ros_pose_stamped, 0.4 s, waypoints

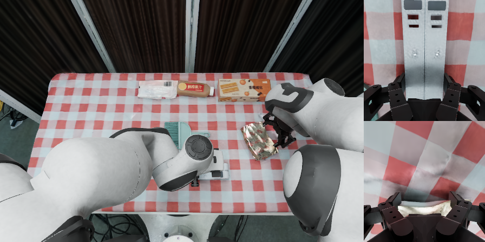R 494 -387 21, -13 25 -96, -90 -44 1, 78. L 347 -83 20, 0 0 -100, -100 -4 0, 56. Camera 187 -48 897, 39 2 -92, 2 -100 -1
right_pose: {position: {x: 0.4942, y: -0.3869, z: 0.0212}, orientation: {x: -0.839, y: 0.526, z: 0.122, w: 0.073}}
right_gripper: {position: 0.0780}
left_pose: {position: {x: 0.3469, y: -0.0826, z: 0.0195}, orientation: {x: 0.720, y: -0.694, z: 0.000, w: 0.000}}
left_gripper: {position: 0.0561}

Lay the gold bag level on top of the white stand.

right_pose: {position: {x: 0.4963, y: -0.3878, z: 0.0182}, orientation: {x: -0.841, y: 0.523, z: 0.123, w: 0.073}}
right_gripper: {position: 0.0782}
left_pose: {position: {x: 0.3461, y: -0.0823, z: 0.0198}, orientation: {x: 0.720, y: -0.694, z: -0.001, w: 0.000}}
left_gripper: {position: 0.0158}
